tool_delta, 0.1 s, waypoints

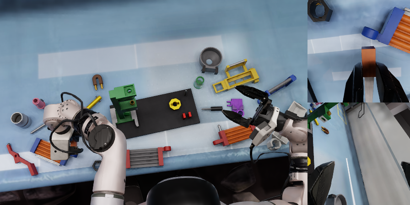R 198 725 213, -90 2 43, 20 -88 44, 83. L -244 910 145, 4 98 -18, -100 3 -5, 16. Camera 952, 0 96 28, 100 0 0

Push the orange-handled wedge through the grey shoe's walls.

R500500500500500499501 L501494498503501486484
